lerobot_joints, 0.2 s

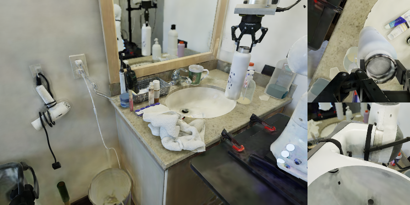R joints -49 -31 27 -148 14 118 28, 357 -138 295, -3 0 -100, 89 46 -2, 49. Camera -100 629 505, 72 -46 -52, -54 -84 1
{"j1.pos": -49.5, "j2.pos": -31.0, "j3.pos": 26.8, "j4.pos": -147.9, "j5.pos": 14.1, "j6.pos": 118.0, "j7.pos": 28.4, "grip.pos": 56}

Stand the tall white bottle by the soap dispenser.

{"j1.pos": -47.2, "j2.pos": -38.9, "j3.pos": 22.4, "j4.pos": -150.8, "j5.pos": 15.0, "j6.pos": 113.7, "j7.pos": 23.1, "grip.pos": 11}
